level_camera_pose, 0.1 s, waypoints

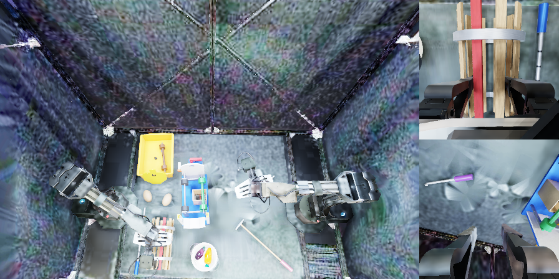R 153 995 276, -10 94 33, -94 1 -33, 30. L -229 1136 70, 2 99 -16, -100 3 3, 43. Camera 1236, -1 89 45, 100 1 0
R538749319490594533406501467030 L443784267502599484400503503043

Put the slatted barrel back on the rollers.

L443781267502599484400503503000
